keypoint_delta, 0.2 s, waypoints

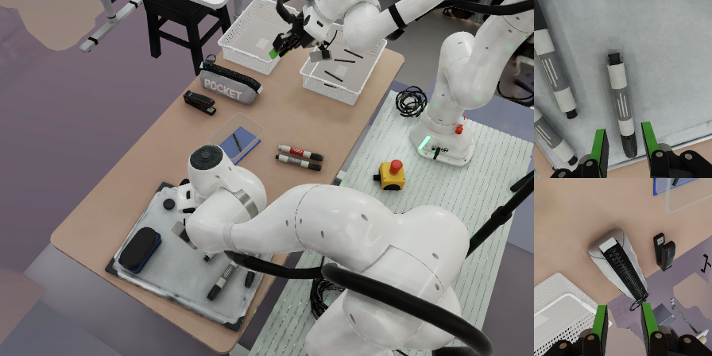R 34 948 1042, -59 81 4, -65 -44 -62, 36. L -121 1069 500, 0 100 0, -81 0 59, 38. Camera 1151, 0 85 53, 100 0 0

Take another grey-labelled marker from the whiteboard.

R500500500501499500500500500 L501552502502500497495500503
